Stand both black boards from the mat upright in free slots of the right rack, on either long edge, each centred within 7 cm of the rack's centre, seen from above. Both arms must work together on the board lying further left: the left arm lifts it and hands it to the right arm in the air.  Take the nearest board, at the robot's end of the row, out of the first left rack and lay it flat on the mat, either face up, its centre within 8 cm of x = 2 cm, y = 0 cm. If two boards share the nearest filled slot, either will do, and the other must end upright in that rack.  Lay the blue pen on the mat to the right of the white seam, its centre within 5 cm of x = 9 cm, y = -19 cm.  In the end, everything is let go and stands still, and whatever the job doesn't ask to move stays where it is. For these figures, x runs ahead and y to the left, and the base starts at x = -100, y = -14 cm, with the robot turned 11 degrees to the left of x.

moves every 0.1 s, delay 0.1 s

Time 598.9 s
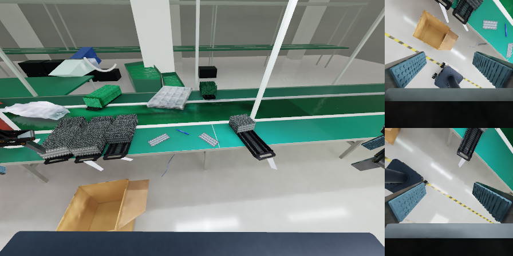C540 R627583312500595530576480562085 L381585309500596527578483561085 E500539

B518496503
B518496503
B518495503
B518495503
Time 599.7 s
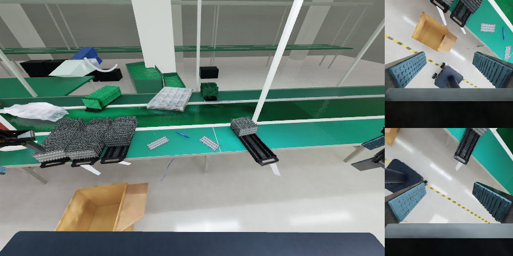C539 R624579312500595530576480561085 L377581312500596527578483560085 E500539

B518496503
B519496503
B519496503
B519495503
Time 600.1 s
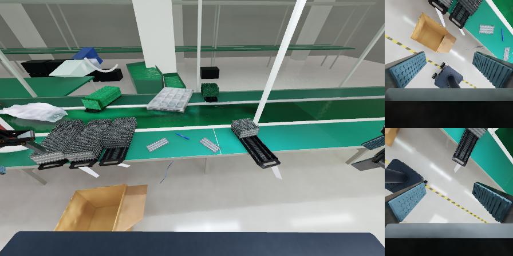C538 R626579314500595530576480562085 L379581312500596527578483560085 E500539

B518495503
B518495503
B518495503
B518496503
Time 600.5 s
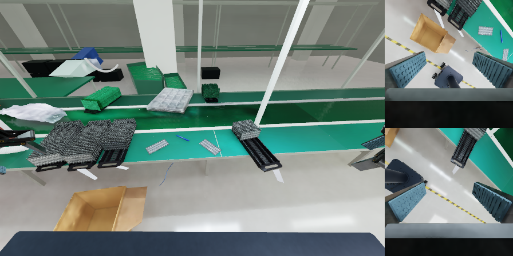C539 R623581316500595530576480562085 L376582314500596527578483560085 E500539

B518496503
B518496503
B518495503
B518495503
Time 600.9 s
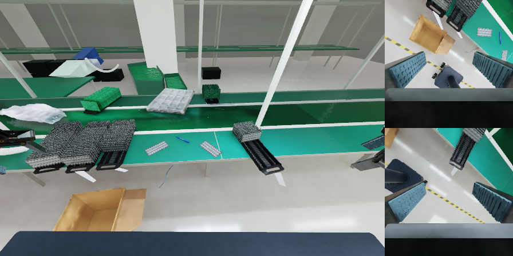C539 R625581314500595530576480562085 L379583311500596527577483561085 E500539

B518495503
B518495503
B518495503
B518496503
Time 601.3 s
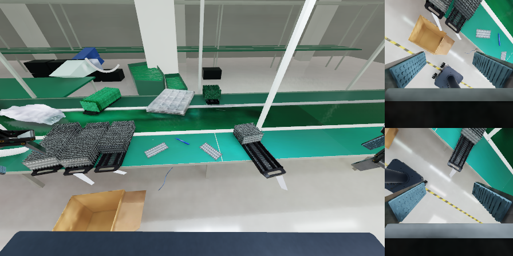C538 R625578315500595530576480562085 L378580311500596527577483561085 E500539

B518496503
B518496503
B518495503
B518495503
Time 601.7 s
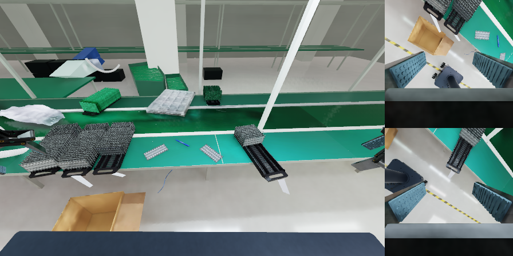C539 R624581312500595530576480562085 L378583310500596527578483561085 E500539

B518495503
B519495503
B519495503
B519495503
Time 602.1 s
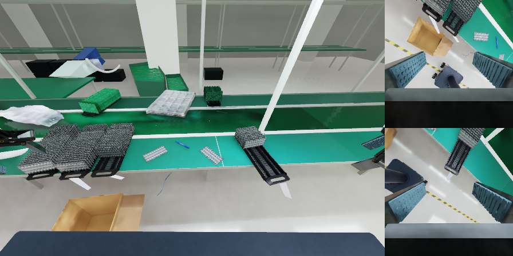C540 R628581313500595530576480562085 L381582311500596527578483561085 E500539

B518496503
B518496503
B518496503
B518495503
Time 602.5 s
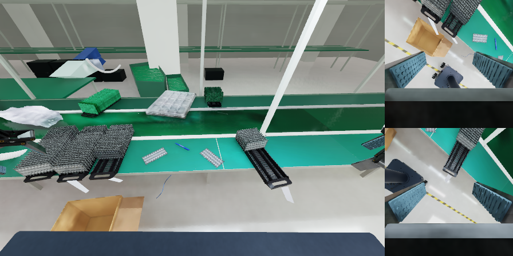C540 R623584312500595530576480562085 L377585309500596527577483561085 E500539

B518495503
B518495503
B518495503
B518495503
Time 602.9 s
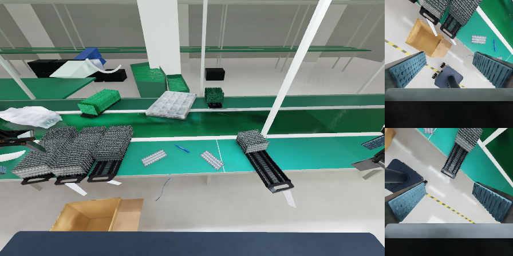C539 R624582315500595530576480562085 L377584313500596527578483561085 E500539

B518496503
B518496503
B518496503
B518495503
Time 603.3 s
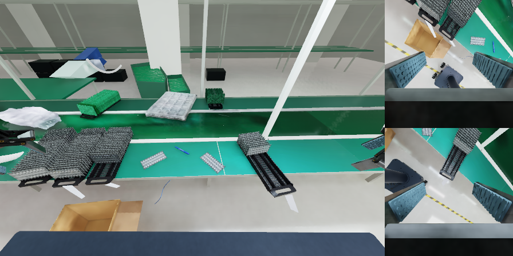C539 R623580314500595530575480563085 L376581310500596527577483561085 E500539

B518495503
B518495503
B518495503
B518495503
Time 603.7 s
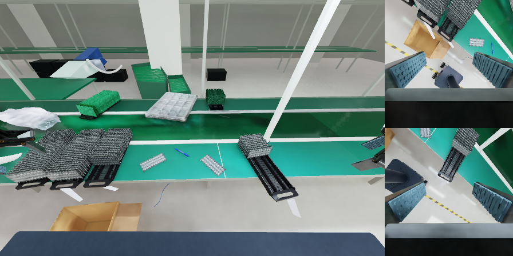C540 R625582314500595530576480562085 L378583311500596527578483561085 E500539

B518495503
B518496503
B518496503
B518496503
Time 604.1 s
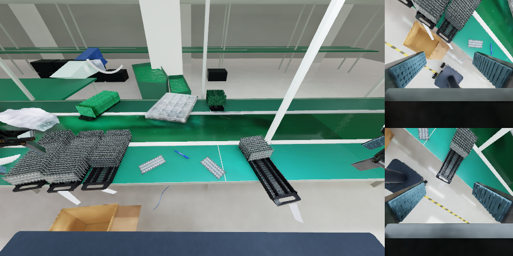C539 R623579314500595530575480563085 L377581310500596527577483561085 E500539

B518495503
B518495503
B518495503
B518495503
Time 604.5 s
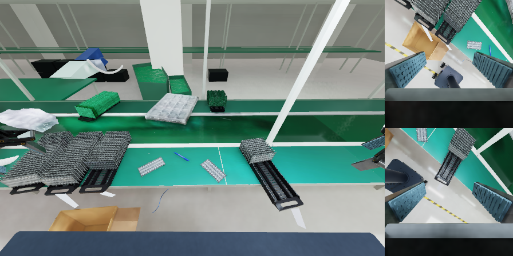C539 R622579314500595530576480562085 L376580311500596527578483561085 E500539

B519495503
B519496503
B519496503
B518496503
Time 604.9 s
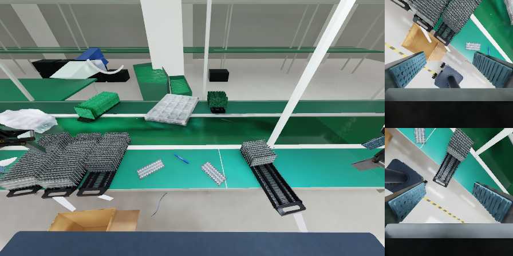C539 R625579312500595530576480562085 L378580310500596527578483560085 E500539

B518495503
B518495503
B513496502
B508497501
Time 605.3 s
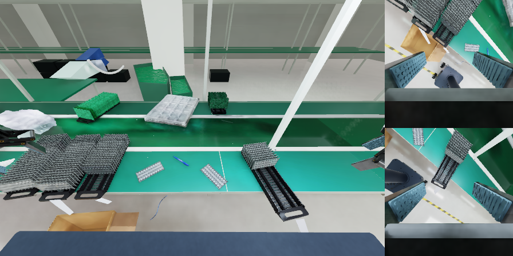C540 R624583314500595530576480562085 L378585311500596527578483561085 E500539

hold
hold
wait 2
L500501503
L500503511499499501500
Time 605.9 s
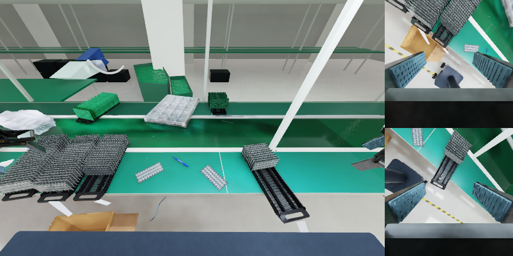C540 R624583314500595530576480562085 L378585311500596527578483561085 E500539

L501506522498497503500
L504511533497497504500
L508518542497498505500
L513527549497498506500
